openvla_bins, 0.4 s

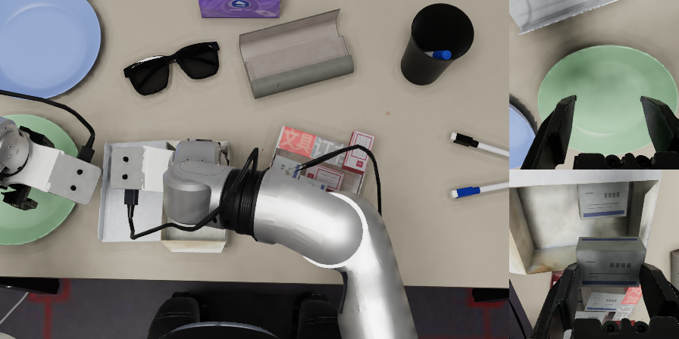R -59 7 832, 1 2 100, 3 -100 2, 48. L -277 14 844, 0 24 97, -31 92 -23, 57. Camera 905, 0 -24 -97

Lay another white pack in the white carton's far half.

127 120 134 128 127 127 115 128 128 128 128 128 128 177
